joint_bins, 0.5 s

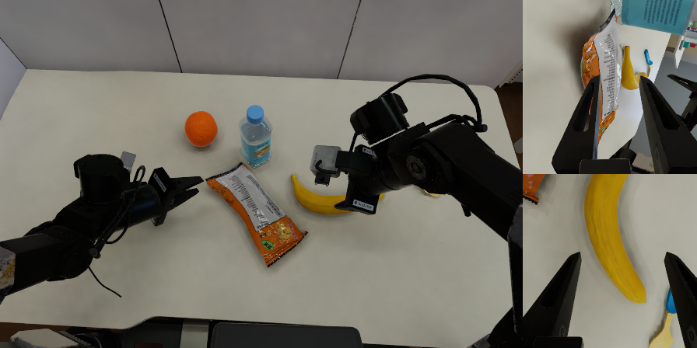R joints 27 111 -90 52 9 -49, 306 -128 97, 20 29 -94, 97 -19 15, 68. L joints -20 93 -28 -29 -26 -74, 297 148 89, 56 -66 -51, 32 -39 86, 33. Camera 56 10 665, 43 2 -90, 5 -100 0

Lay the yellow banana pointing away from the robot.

124 158 73 193 129 80 178 129 128 128 128 127 129 89
